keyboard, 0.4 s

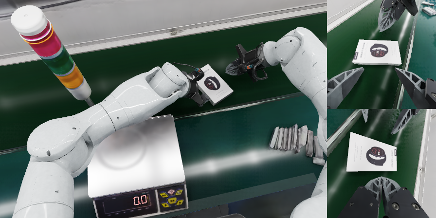R 263 720 500, -52 83 20, -50 -49 72, 0. L 135 727 415, 52 77 36, 58 0 -82, 79. Camera 782, 0 91 42, 100 0 0

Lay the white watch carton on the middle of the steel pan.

R> a1 f5 w3 l1 L> d1 f4 w3 e1
